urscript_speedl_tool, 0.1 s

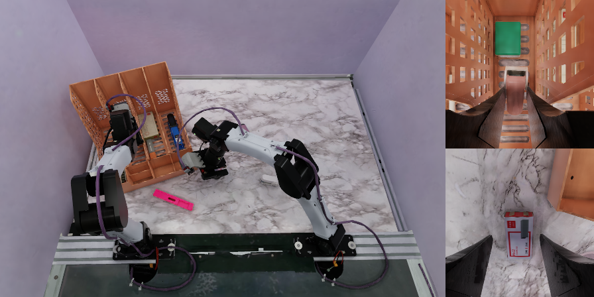R -24 932 414, -34 92 -19, -42 3 90, 64. L -332 884 532, -27 64 72, 94 0 35, 26. Camera 961, 1 88 48, 100 -2 0

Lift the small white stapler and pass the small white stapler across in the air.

speedl(in_tool([-0.013, 0.001, 0.026, 0.00, 0.00, 0.00]), a=5) # right
rq_move(66) # right
speedl(in_tool([-0.006, -0.001, 0.000, 0.00, 0.00, 0.00]), a=5) # left
rq_move(255) # left
